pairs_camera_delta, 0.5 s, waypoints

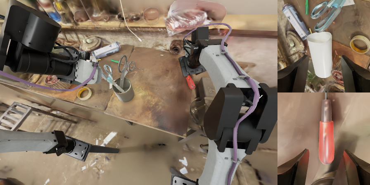R 283 -101 601, 21 4 98, 95 -23 -20, 52. L -206 -88 409, 38 -7 92, -16 98 13, 48. Camera 590, -14 -49 -86

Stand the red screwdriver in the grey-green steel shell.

R: position x=+3 y=-13 z=+13 rotation rx=+1.7 ry=+1.4 rz=-2.6 | L: position x=-32 y=-14 z=-54 rotation rx=-9.5 ry=+20.5 rz=-13.1 grip=+1
